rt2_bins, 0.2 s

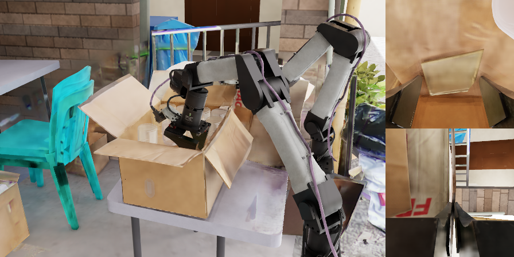R 290 -476 284, 67 -74 -12, -1 -16 99, 4. L 364 -72 147, 24 -1 -97, -6 -100 0, 87. Camera 72 996 693, 25 -89 -39, -96 -27 -1

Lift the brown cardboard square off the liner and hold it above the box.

0 127 128 127 129 130 128 255 128 128 128 128 128 128 0
